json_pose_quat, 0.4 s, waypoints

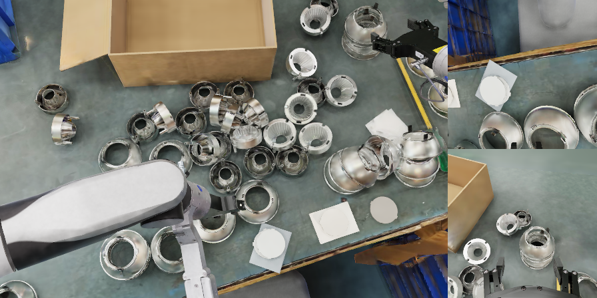R 567 -353 181, 80 17 -58, 23 -97 2, 69. L 312 9 59, 0 -35 -94, 0 94 -35, 27. Camera 174 32 874, 30 -5 -95, -16 -99 0
{"right": {"position": [0.567, -0.353, 0.181], "rotation": [0.042, -0.883, -0.108, -0.456], "gripper": 0.069}, "left": {"position": [0.312, 0.009, 0.059], "rotation": [0.001, 0.002, -0.984, 0.178], "gripper": 0.027}}

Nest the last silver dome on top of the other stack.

{"left": {"position": [0.312, 0.005, 0.037], "rotation": [0.003, 0.002, -0.984, 0.177], "gripper": 0.024}}
